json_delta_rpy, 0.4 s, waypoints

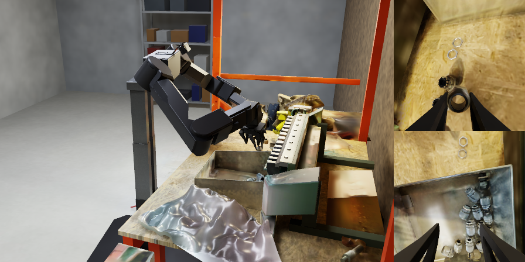R 536 -135 186, 8 20 -98, 93 -36 0, 52. L 570 116 61, 24 -69 -69, -94 2 -35, 28. Base. Camera 534 -1683 797, -15 93 -34, 99 16 0

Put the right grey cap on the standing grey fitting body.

{"right": {"position": {"x": -0.6, "y": 1.0, "z": 1.2}, "rotation": {"roll": 0.4, "pitch": -0.1, "yaw": 0.6}}, "left": {"position": {"x": 2.3, "y": -1.7, "z": 0.0}, "rotation": {"roll": -0.2, "pitch": -0.2, "yaw": -0.3}, "grip": 0.00}}
